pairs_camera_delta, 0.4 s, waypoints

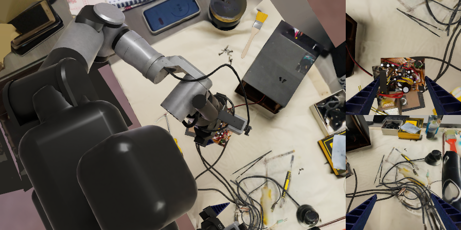R 179 284 1282, 63 -39 66, 61 79 -11, 103. L 131 37 1359, 38 33 86, -43 89 -15, 86. Camera 1410, 0 -17 -99

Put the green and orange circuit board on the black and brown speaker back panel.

L: position x=-3 y=+7 z=+27 rotation rx=-0.1 ry=-0.4 rz=-0.1 grip=-41
